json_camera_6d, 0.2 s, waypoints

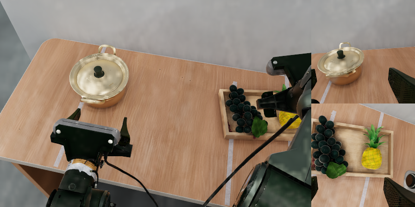R 306 7 681, 13 21 97, 99 -10 -11, 88. L -122 35 665, 13 -67 73, 98 19 -1, 100. Camera 736, 0 -56 -83
{"right": {"position": [0.306, 0.007, 0.681], "rotation": [-0.075, -0.973, 0.217, 0.989, -0.101, -0.112], "gripper": 0.088}, "left": {"position": [-0.122, 0.035, 0.665], "rotation": [0.134, -0.716, -0.685, 0.982, 0.189, -0.005], "gripper": 0.100}}

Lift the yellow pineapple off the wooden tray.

{"right": {"position": [0.349, 0.005, 0.726], "rotation": [-0.107, -0.921, 0.375, 0.994, -0.107, 0.022], "gripper": 0.085}, "left": {"position": [-0.122, 0.035, 0.665], "rotation": [0.134, -0.716, -0.685, 0.982, 0.189, -0.005], "gripper": 0.100}}
